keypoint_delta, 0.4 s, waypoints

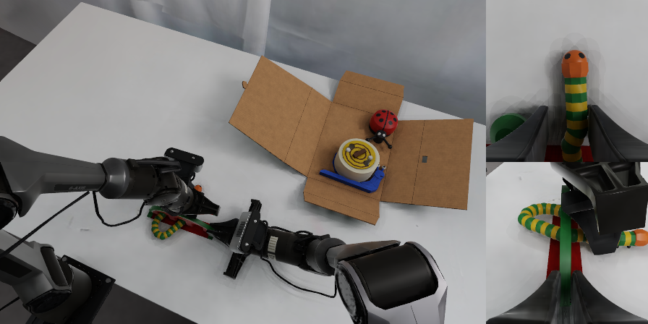R -60 712 239, -88 35 32, 34 -1 94, 8. L -120 716 300, 8 97 23, 94 0 -33, 29. Camera 732, 0 87 49, 100 0 0

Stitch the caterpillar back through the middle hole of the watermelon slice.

R500500500502500508497500493 L501501499492500505509500500
